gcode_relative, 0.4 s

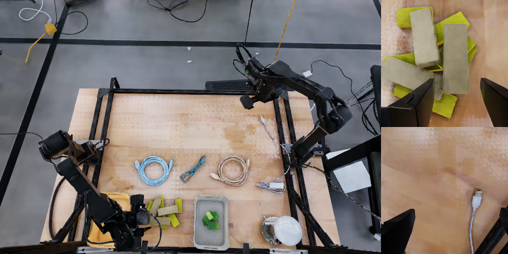R 227 -284 138, 1 0 -100, 44 -90 1, 80. L -266 167 67, 1 -55 -83, -100 -6 3, 40. Camera -298 11 1043, 41 0 -91, 2 -100 1

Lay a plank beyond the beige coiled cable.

T2 G91 G1 X0.8 Y-7.9 Z-12.8 A0.0 B0.0 C0.0 S40.1
